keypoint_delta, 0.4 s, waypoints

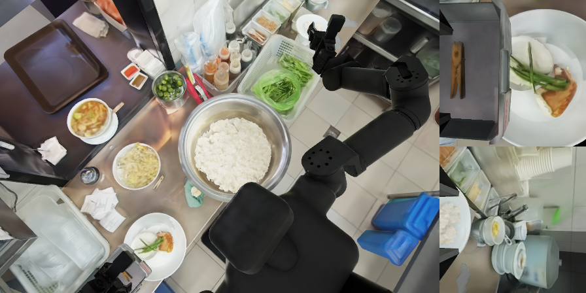R 421 800 725, 16 27 95, 99 0 -16, 60. L -354 902 -242, 1 100 -1, 75 -2 -66, 85. Camera 1059, 0 97 25, 100 0 0

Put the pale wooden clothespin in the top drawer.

R500500500503500499494500501 L499475500494502507500498501
